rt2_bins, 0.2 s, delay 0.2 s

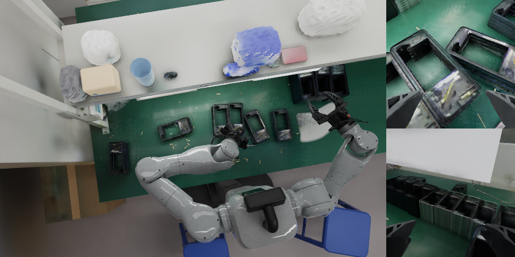R 362 -414 265, 90 35 -26, 37 -93 2, 79. L 320 -66 102, 40 -47 -79, -77 -63 -2, 72. Camera 234 196 1384, 11 -4 -99, -23 -97 1

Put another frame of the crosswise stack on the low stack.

0 128 128 128 128 128 128 0 141 173 126 127 127 171 22
